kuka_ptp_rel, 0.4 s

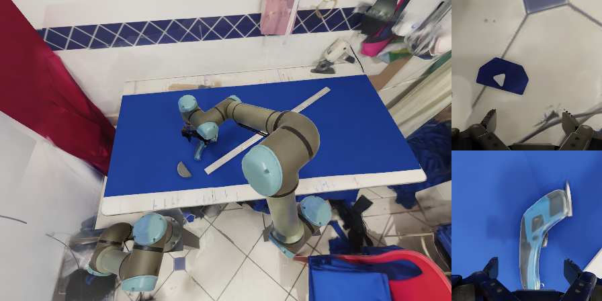R joints 124 -64 95 -122 -90 -123, 436 140 86, 0 0 -100, -37 -93 0, 87. L joints 167 43 59 -192 -92 2, -50 669 -761, 2 0 -100, -97 25 -2, 87. Camera -123 30 1021, 47 -3 -88, -10 -99 -2

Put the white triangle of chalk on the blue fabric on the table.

R: GRIP(87.6)
L: PTP_REL {A1 -10.56, A2 9.90, A3 -10.29, A4 0.21, A5 0.75, A6 0.27}
